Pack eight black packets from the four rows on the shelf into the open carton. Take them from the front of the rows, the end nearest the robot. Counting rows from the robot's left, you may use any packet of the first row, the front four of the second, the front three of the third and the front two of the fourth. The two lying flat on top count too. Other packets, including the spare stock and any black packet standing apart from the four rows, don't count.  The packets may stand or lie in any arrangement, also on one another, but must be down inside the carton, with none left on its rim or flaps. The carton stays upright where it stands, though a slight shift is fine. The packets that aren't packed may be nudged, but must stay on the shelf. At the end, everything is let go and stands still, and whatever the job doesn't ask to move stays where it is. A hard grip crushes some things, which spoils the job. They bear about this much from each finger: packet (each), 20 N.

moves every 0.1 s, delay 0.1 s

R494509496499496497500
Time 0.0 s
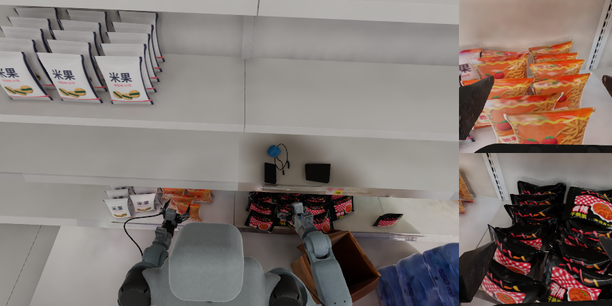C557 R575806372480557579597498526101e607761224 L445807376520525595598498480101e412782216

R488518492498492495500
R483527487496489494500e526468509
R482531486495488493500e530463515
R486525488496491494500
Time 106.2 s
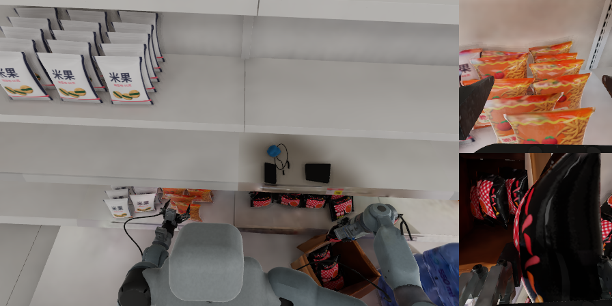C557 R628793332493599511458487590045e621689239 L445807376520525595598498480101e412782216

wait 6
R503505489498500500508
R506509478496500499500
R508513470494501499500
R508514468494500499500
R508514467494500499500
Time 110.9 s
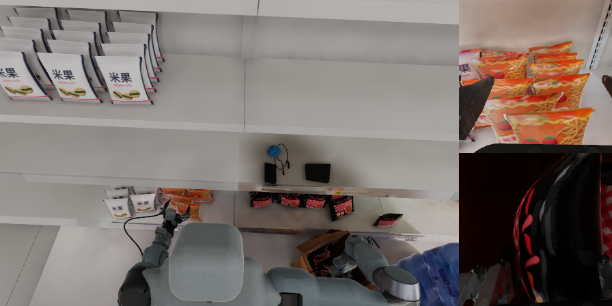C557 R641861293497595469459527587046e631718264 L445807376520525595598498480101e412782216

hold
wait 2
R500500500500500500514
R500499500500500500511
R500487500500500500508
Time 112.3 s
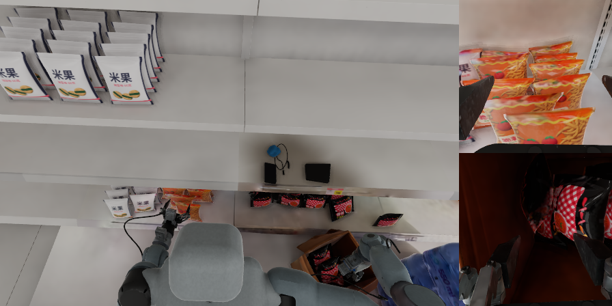C557 R639823299498599490459508591058e623689245 L445807376520525595598498480101e412782216

R482457533509499500508
R482468536506499501516
R486476533504499500511
R486481533503499500507
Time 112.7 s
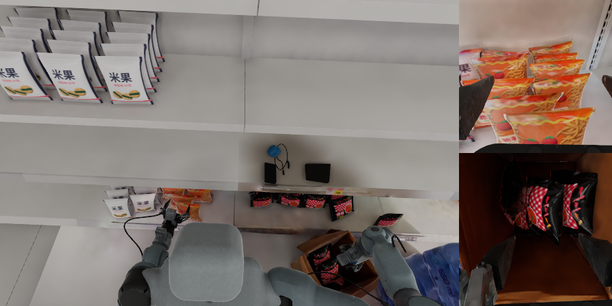C557 R633811311498600497458502591073e620684241 L445807376520525595598498480101e412782216

R490488521
R491488521502499500511
R489485525501500500511
R485481533502500501508e506507510
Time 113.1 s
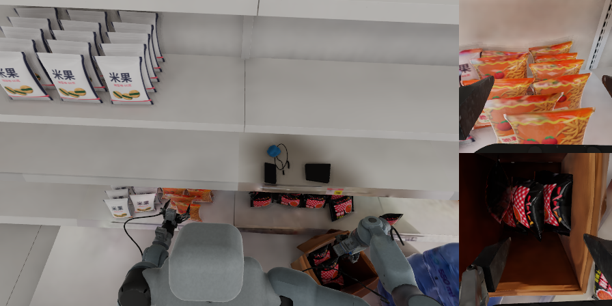C557 R628805320497600499458500591083e621686242 L445807376520525595598498480101e412782216

R491488521e503503507
R494489518502499500509
R492489519501500500509
R491488521502500500507
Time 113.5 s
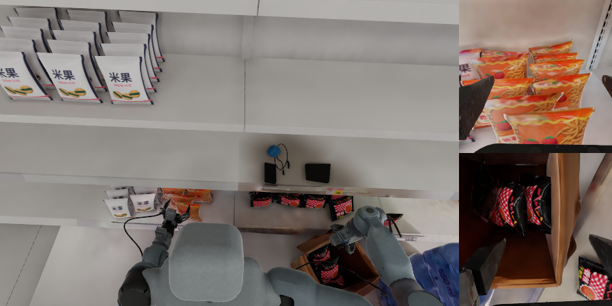C557 R625801327497600501458498591091e623689245 L445807376520525595598498480101e412782216

R493490517
R494492513
R496495509
R498496507501500500505
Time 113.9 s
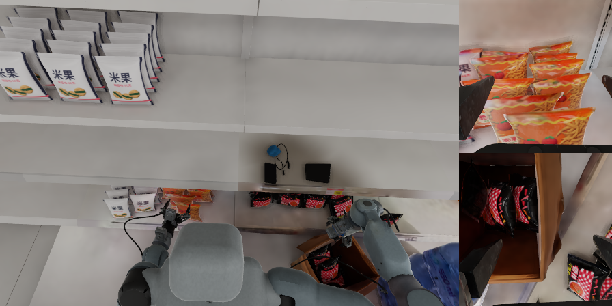C557 R623798332497600502458497591092e624692247 L445807376520525595598498480101e412782216

R498495507501500500505
R497495507
R497495507
R497495507e500497505
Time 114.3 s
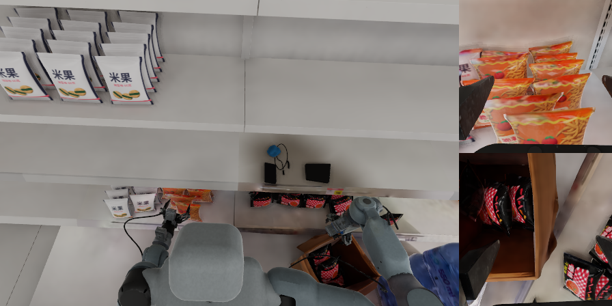C557 R622797335497600503458496591097e625692248 L445807376520525595598498480101e412782216

R497495508e500496506
R498497505
R499498502
hold
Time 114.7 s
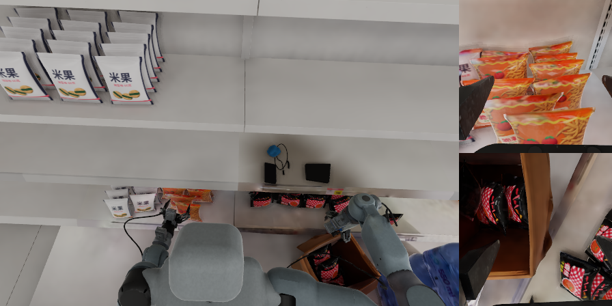C557 R621796336497600503458496591097e625692249 L445807376520525595598498480101e412782216

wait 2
R496507508503502502500
R492514516506505503500
R489521520508507504500
R487523523509507505500
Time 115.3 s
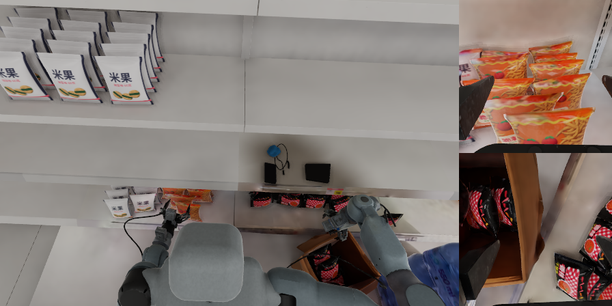C557 R618801343493599513465485593097e626694250 L445807376520525595598498480101e412782216

R488521518508506505500
R489521519507506505500
R489522522508507504500
R489522521508507504500
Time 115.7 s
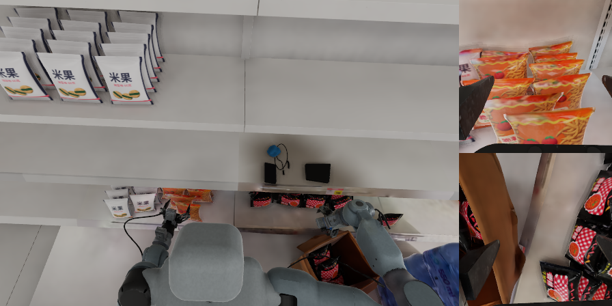C557 R614809352488596524475474593097e627698252 L445807376520525595598498480101e412782216

R488522519506507504500
R487524522506507505500
R487524523506507505500
R489524522504507504500
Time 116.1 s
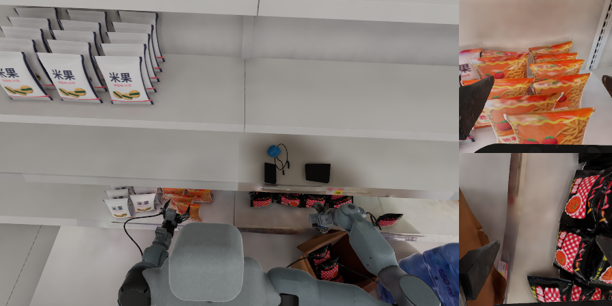C557 R608819362485592535487463592097e629706257 L445807376520525595598498480101e412782216

R488524523504506505500
R488523524504506505500
R490524523503507504500
R488524524502506504500
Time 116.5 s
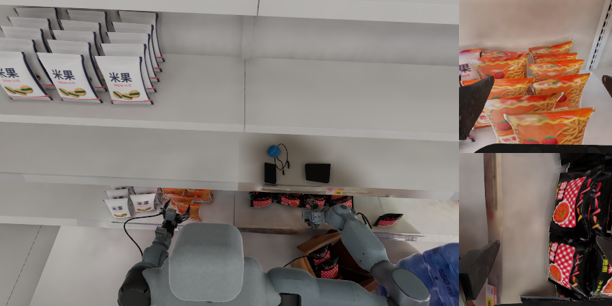C557 R604826370483590541497458591097e630715263 L445807376520525595598498480101e412782216

R488523523502506504500
R491520522502506503500
R492517518501505503500
R493514515501504503500
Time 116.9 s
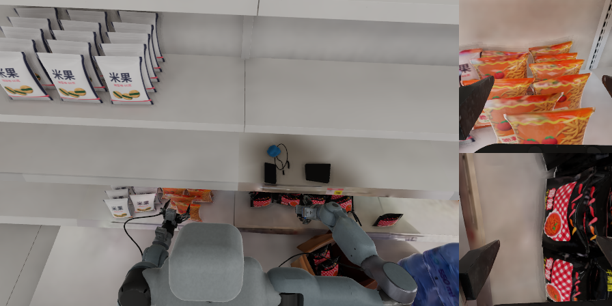C557 R598835379481588544507456590097e630726269 L445807376520525595598498480101e412782216

R496511513502503502500
R497509511
R498506505
R498505504500502501500
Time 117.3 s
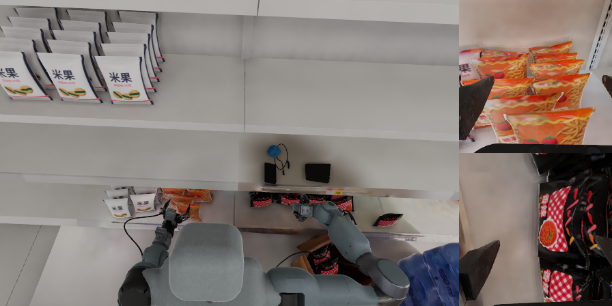C557 R597838382481587546509455589097e630731271 L445807376520525595598498480101e412782216

R499504505
R498505506
R498504506501501501500
R498505506
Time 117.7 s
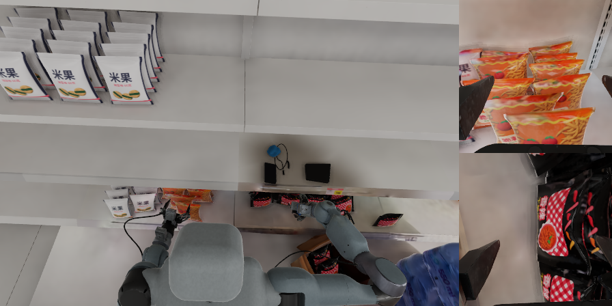C557 R596840385481586547511455588097e629733273 L445807376520525595598498480101e412782216

R498505505500502501500
R499503503
hold
hold
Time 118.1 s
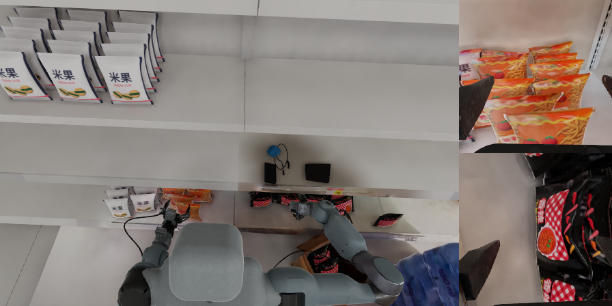C557 R595841386481586547513455588097e629736274 L445807376520525595598498480101e412782216

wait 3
R501503508500500500494
R502506516499500501494
R503506522498501501489
R506505524499502501489
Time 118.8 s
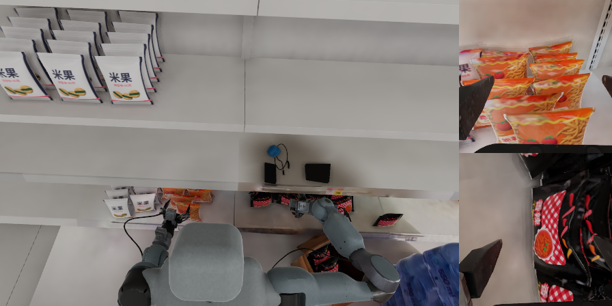C557 R595844392480587545514457589088e627740278 L445807376520525595598498480101e412782216

R506506524499502501489
R506508520499501500489
R504504514499500500490
R503507505500500500493
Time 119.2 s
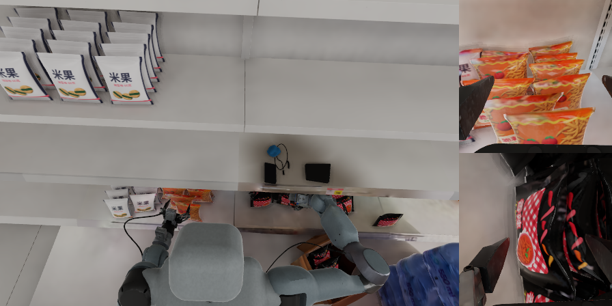C557 R597846398480587544516458590074e625746283 L445807376520525595598498480101e412782216

R502510501
R500513498
R499510498
R500508498499500500500
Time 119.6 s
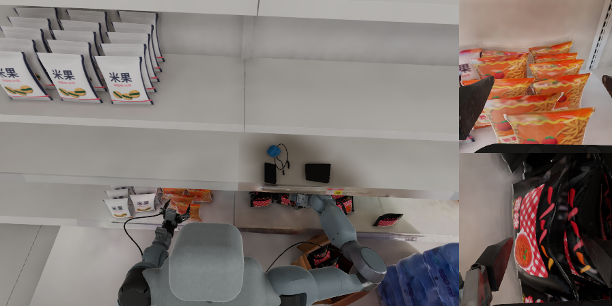C557 R597850398480587544516458589072e624747284 L445807376520525595598498480101e412782216

R500508498
R500509497
R500510496498500500500
R500509496
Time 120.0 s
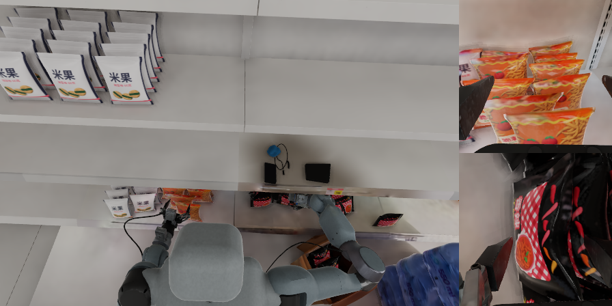C557 R597851399480587544517459590073e624748285 L445807376520525595598498480101e412782216

R500507495
R500507495
R500507494
R500507494
R500507494
R500507494
R500507494
R500507494
R500507494
R500507494
R500507494
R500507494
R500507494
R499505489498499500500
R498503485496499500500
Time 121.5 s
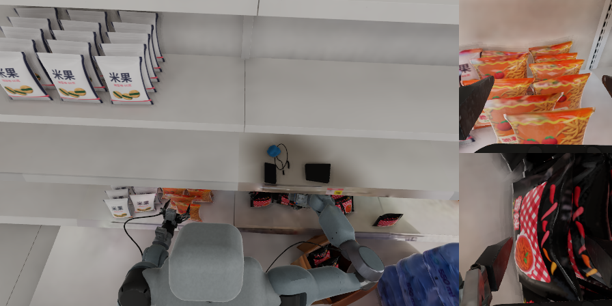C557 R597851399480588544517459590073e623748285 L445807376520525595598498480101e412782216

R497508483495499501500
R496511487495500501500
R498515492495500501500
R498517497496500501500
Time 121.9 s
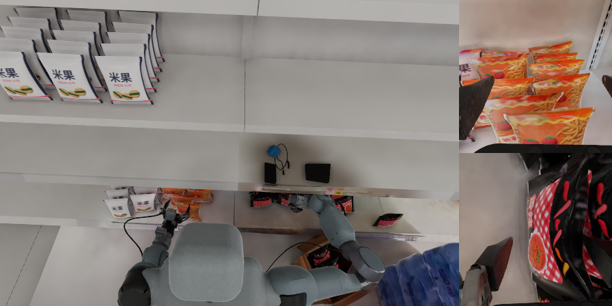C557 R596855394479590537517466592073e623749285 L445807376520525595598498480101e412782216

R500514500497500500500
R500511499497500500500
R500509500497500501500
R500508500497500501500
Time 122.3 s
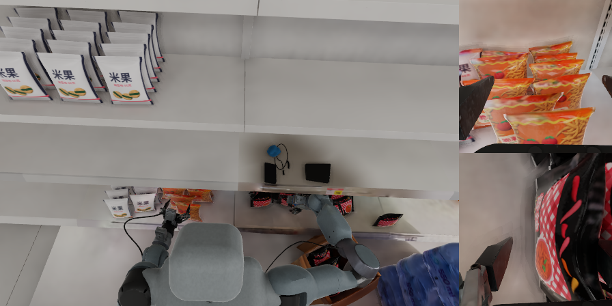C557 R595859394478592534517470594073e621752288 L445807376520525595598498480101e412782216

R500507500497500500500
R500505499498499500494
R500502498499499500494
R501500498500500500489
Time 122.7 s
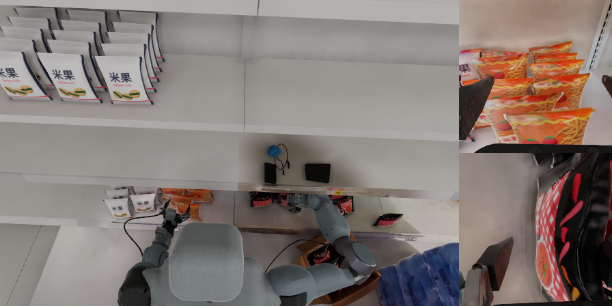C557 R595861394477592531517472594067e620753290 L445807376520525595598498480101e412782216

R500500498500500500489
R501500499500500500489
R501499499500500499489
R500499499500500499489
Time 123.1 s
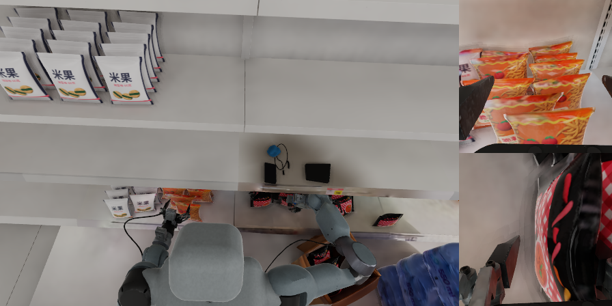C557 R595861394478592531517472594053e620753290 L445807376520525595598498480101e412782216

R500499499500500500489
R500499499500500500489
R501499499500500500489
R501499499500499500489
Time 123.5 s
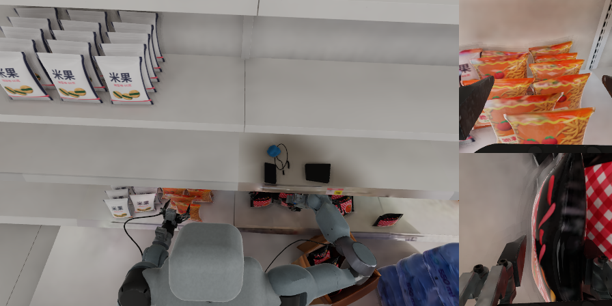C557 R595860394478592532517472594040e620753290 L445807376520525595598498480101e412782216

R501499499500499500489
R501500500500500500489
R501500500500500500489
R501500500500500500489
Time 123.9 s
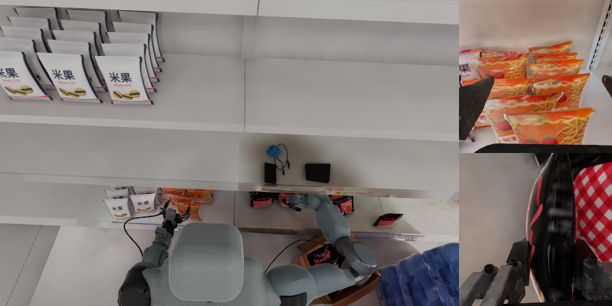C557 R595860394477592531517472595031e620753290 L445807376520525595598498480101e412782216

R500500500500500500489
R500500500500500500489
R500499500500500500489
R500499500500500500494
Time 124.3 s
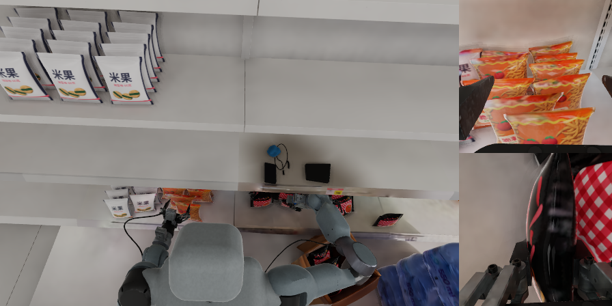C557 R595860394477592531517472595028e621753290 L445807376520525595598498480101e412782216

R500500500500500500494
R499500500500500500494
R499500500500500500504
R499490496
R500481492501499500500
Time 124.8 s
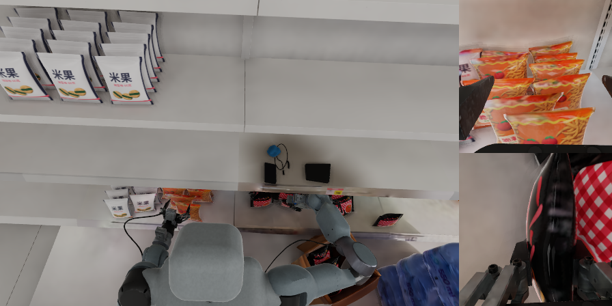C557 R595858393478592531517472595028e623749286 L445807376520525595598498480101e412782216

R501468482504496500500
R500462472507493499500
R500457466508492499500
R495456464507491500500
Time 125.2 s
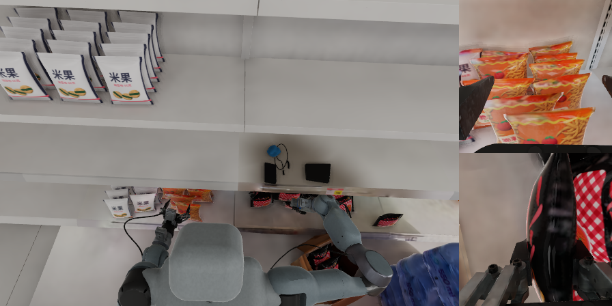C557 R597845384476590537510464593028e627737277 L445807376520525595598498480101e412782216

R499456464505491499500
R503457464504491498500
R512459466501491496500
R518461466497491494500
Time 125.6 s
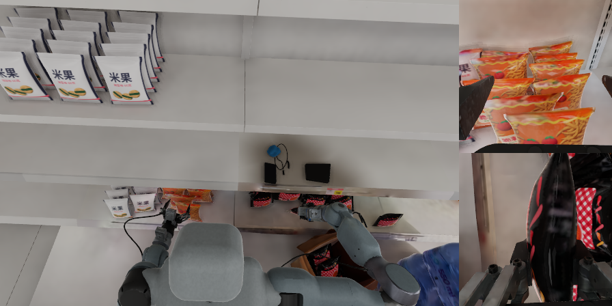C557 R601827369474589538497460591028e630717264 L445807376520525595598498480101e412782216

R525462468494492492500
R529462471492492491500
R531463473492491490500
R532463474492491491500
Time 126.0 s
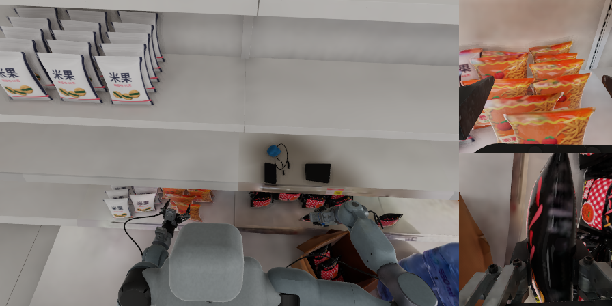C557 R612813356482595525481472594028e629704256 L445807376520525595598498480101e412782216

R530464470492491491500
R529465467492491491500
R521473470493492493500
R512482477495494496500
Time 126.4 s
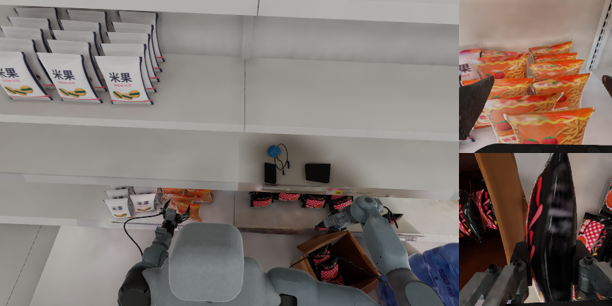C557 R623800343492599512467486593028e626695251 L445807376520525595598498480101e412782216

R507488481496496497500
R506490485497497498500
R504491488498497498500
R503495494
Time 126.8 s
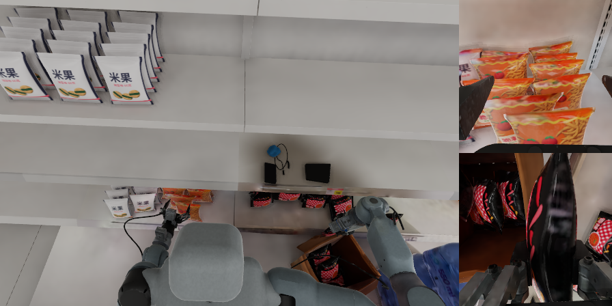C557 R626796337495600507462492592028e624691248 L445807376520525595598498480101e412782216

R502496495499498499500
R502496494498498500500
R503496493498498499500
R503496494
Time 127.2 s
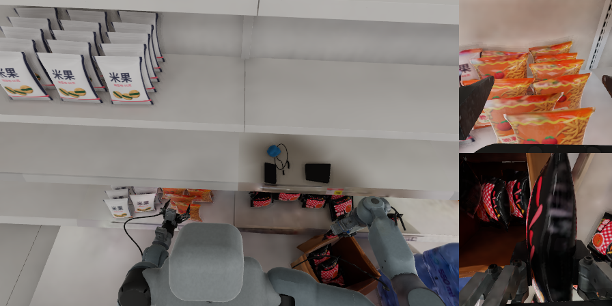C557 R627794334496600505459494591028e623689247 L445807376520525595598498480101e412782216

R503496493499499499500
R502497493498499499500
R501498495
R500498499
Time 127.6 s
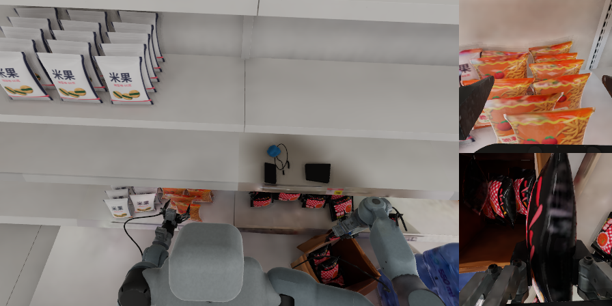C557 R628793332497600503459496591028e623688246 L445807376520525595598498480101e412782216

hold
hold
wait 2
R503505490500499501508
R506510480
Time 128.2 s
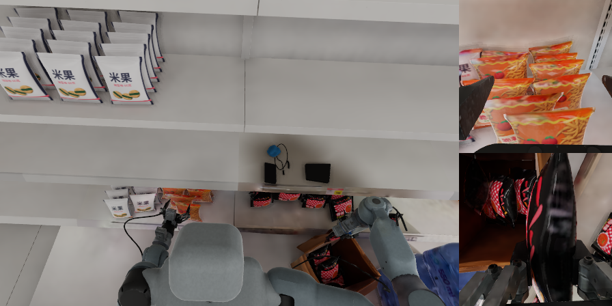C557 R629794330496600503458495590029e621686244 L445807376520525595598498480101e412782216

R509515470
R508516467498500501500
R508516468
R508518470498501501500
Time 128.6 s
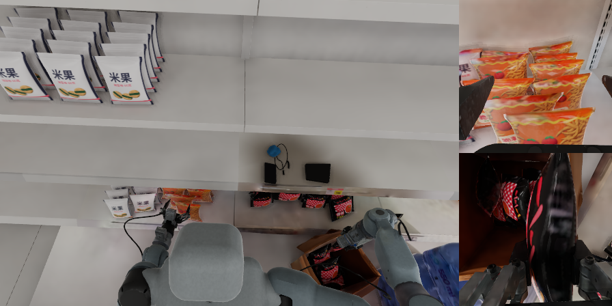C557 R633800319495600502457497590029e619682241 L445807376520525595598498480101e412782216

R507520469
R507521469498500502500
R507525473496500502500
R508529478495501502500
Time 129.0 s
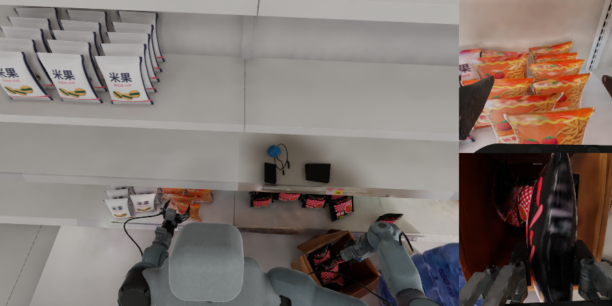C557 R636809308494600498457499590029e619682241 L445807376520525595598498480101e412782216

R506531481495501502500
R506533483495501502500
R505535486494501502500
R505535487494501502500
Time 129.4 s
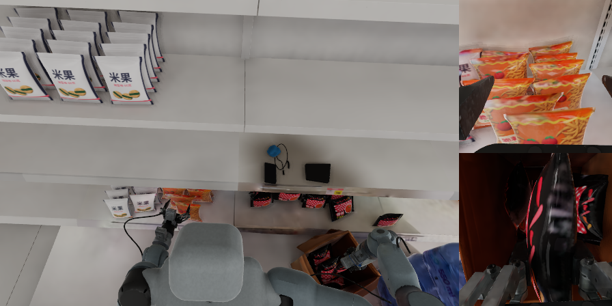C557 R638821303491599491458504591029e622687245 L445807376520525595598498480101e412782216

R505535489495500501500
R505537491496500500500
R503537492497501501500
R503534494
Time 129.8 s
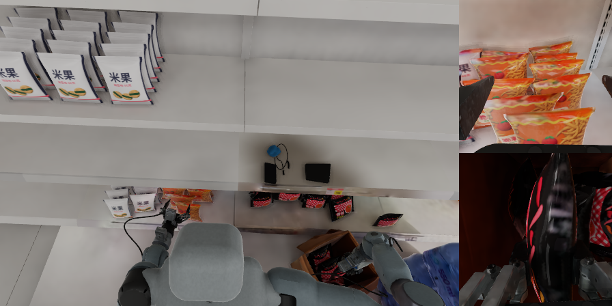C557 R639835300490598486458508590029e626695251 L445807376520525595598498480101e412782216

R503529496
R501524498
R501517498
R501514499
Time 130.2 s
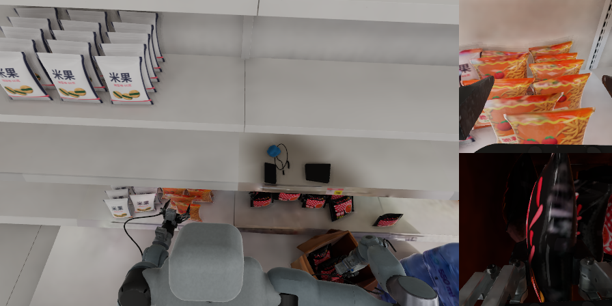C557 R639844299489598485458509590029e628702255 L445807376520525595598498480101e412782216

R501513499
R500512499
R501508498
R501507499
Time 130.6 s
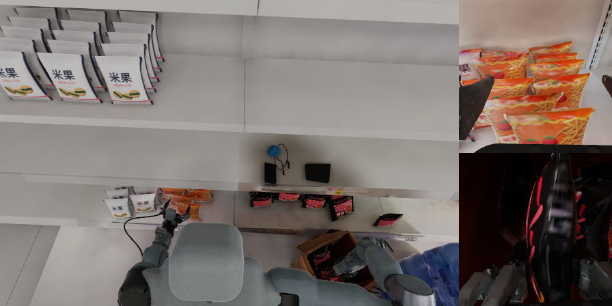C557 R639848299489598485458509590029e629705257 L445807376520525595598498480101e412782216

R501508499
R500509499
R501509498
R501506499
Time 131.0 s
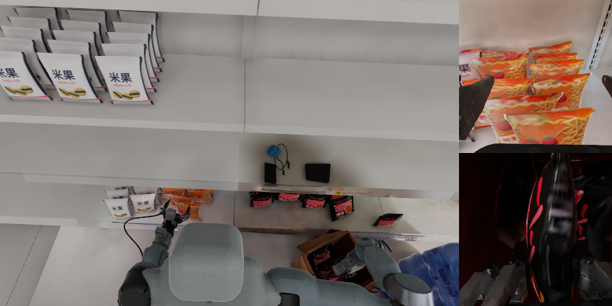C557 R640851299489598485458509590029e629706258 L445807376520525595598498480101e412782216

R500503499
hold
hold
hold
R500500499499500500514
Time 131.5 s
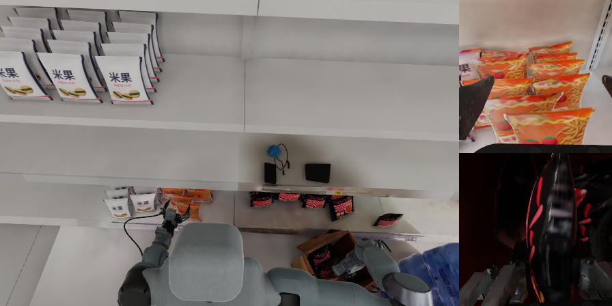C557 R640852299490598485458509590029e630706258 L445807376520525595598498480101e412782216

R500499499499500500511
R500487501500500500508
R500475501
R500460503502499499500
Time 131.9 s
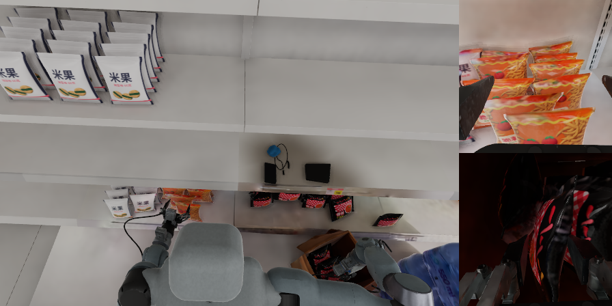C557 R640847298490598484459510590040e628702255 L445807376520525595598498480101e412782216

R498451505504499499500
R496446509508499497500
R494446512510499496500
R487450521509499497509
